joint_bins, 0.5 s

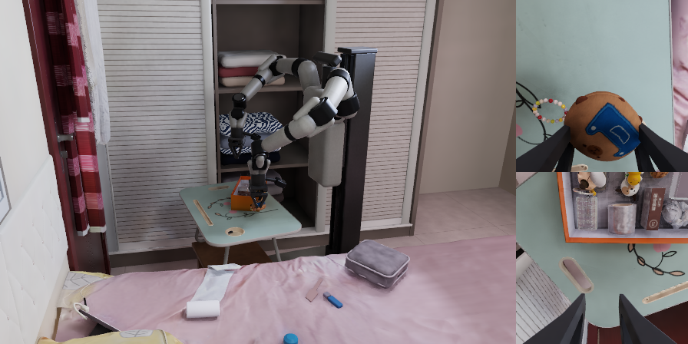R joints -72 80 -85 -118 -30 -26 -58, 310 -243 192, 1 0 -100, 48 88 1, 27. L joints -69 43 -91 -98 -54 -40 -43, 340 115 98, 0 -1 -100, 23 97 -1, 46. Camera 927 1695 851, -33 -88 -34, -94 35 0

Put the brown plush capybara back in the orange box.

128 128 128 128 128 128 128 77 122 122 128 122 137 127 121 0
